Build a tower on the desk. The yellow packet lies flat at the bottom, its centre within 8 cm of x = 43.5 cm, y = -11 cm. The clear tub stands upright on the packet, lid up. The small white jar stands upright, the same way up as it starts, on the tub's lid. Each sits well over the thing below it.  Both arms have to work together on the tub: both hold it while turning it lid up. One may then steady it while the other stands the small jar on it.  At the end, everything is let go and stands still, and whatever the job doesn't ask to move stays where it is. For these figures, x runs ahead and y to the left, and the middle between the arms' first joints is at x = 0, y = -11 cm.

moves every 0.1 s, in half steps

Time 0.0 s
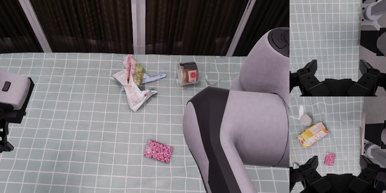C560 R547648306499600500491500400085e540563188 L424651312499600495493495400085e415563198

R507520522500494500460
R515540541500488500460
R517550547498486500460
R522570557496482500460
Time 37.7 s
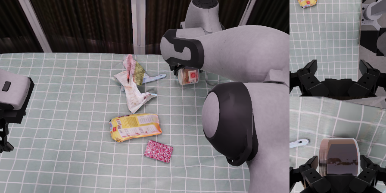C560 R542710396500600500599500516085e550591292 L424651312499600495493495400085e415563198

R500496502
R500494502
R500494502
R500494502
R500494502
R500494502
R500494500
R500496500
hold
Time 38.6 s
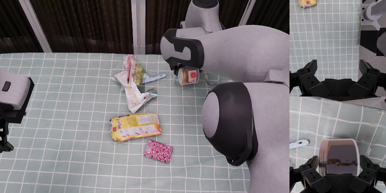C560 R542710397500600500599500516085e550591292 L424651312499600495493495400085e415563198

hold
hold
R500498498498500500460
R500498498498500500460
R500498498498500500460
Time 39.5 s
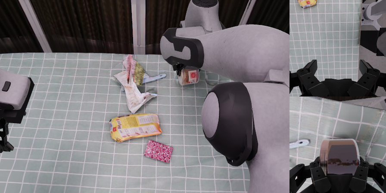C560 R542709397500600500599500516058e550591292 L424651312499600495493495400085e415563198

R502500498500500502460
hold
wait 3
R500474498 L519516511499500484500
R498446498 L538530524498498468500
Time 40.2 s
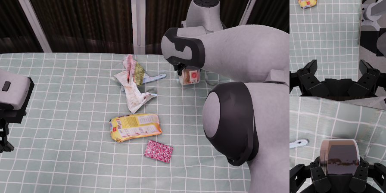C560 R543709397500600500599500516058e550590292 L425651312501600495494495400085e415562199

R494418496 L550542533499498458500
R492394497 L553548539499500456500
R490388497 L549550539497500460500
R475394482 L551548539497500460500
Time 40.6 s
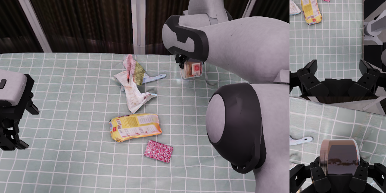C560 R543696397502600500599498516058e550585288 L432656316522597495493496400085e412560204

R462406468500502504490 L551546541497500460500
R453422459500504504490 L549542541498500462500
R442446440498508504490 L547542541498500462500
R433466426498512504490 L547542541498498462500
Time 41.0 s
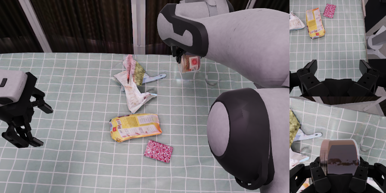C560 R538685393501600500599499517058e548578282 L439661319541591494493496400085e409558213

R429480418498514502490 L545542543500498462500
R423488415500514502490 L543542545500498464500
R421490417502514502490 L541542548500498464500
R423490421504514502490 L541542550498498466500
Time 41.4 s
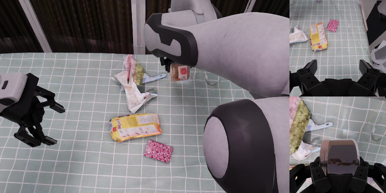C560 R528684382501600498599499513058e545573276 L446666322559581494493497400085e408556223

R425490421504516502490 L539542552498498466500
R427490420504516504490 L539544554498500466500
R429490422504516504490 L539544552498500466500
R429488420504514504490 L539544550498500466500
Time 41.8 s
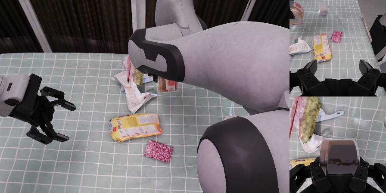C560 R518684371501600497600499509058e542568269 L453671327573568494494498400085e410555236

R427488420504514502490 L539544550498500464500
R427488422506514502490 L539544548498500464500
R425488423506516504490 L539546550500500464500
R425488423506516504490 L539548550500500466500
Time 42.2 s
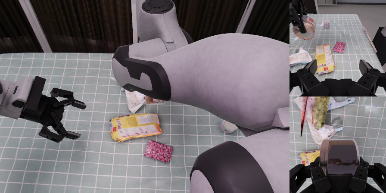C560 R508684361502600498600499504058e539564263 L459675331585553495495498400085e415557251

R429488424504516504490 L537548550500500466500
R429488424504516504490 L537548550500500466500
R427488424504514504490 L537548552500500464500
R429488426506514504490 L533548550500500464500
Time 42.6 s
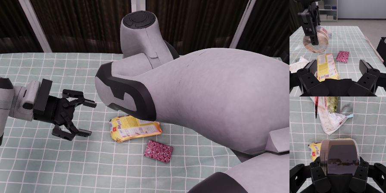C560 R498684350501600498600499500058e536561257 L466680335593537494494499400085e421562266

R449488447506512504490 L535552552500498462500
R468488468504510504490 L537554552500498462500
R485488487504510504490 L535552548500498464500
R492490497504508504490 L524542539500500474500
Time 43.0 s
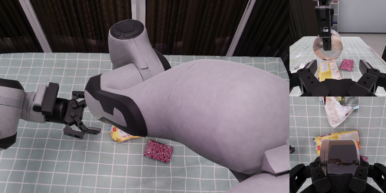C560 R494684345502600498600498499058e535560253 L471685339598520494494498400085e425571281

R492492499504508504490 L518536537503500478500
R492492499504508504490 L516526535503498480500
R494492498504506504490 L516518533503496480500
R496494498 L514518529503496480500
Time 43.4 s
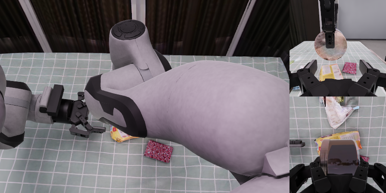C560 R493683345500600499600500496058e535560252 L474688341599511494494499400085e426577289

R498496496 L514520527503496482500
R498498498 L512522527501498482500
L512522527501498484500
L510520525501498484500
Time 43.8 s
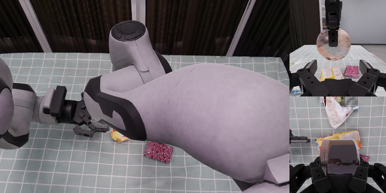C560 R493682344500600500600500495058e535559251 L476689343600504494494498400085e426581293

L505518524503496488500
L503514520503496492500
L499510518504496494500
L499506516502496494500
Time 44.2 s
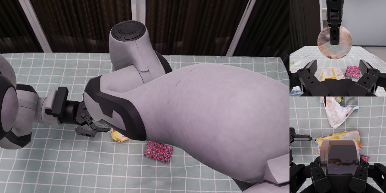C560 R493682344500600500600500495058e535559251 L477691343600502494494499400085e426584295

L499506516502496494500
L499506516502496496500
L499508514
L501508508
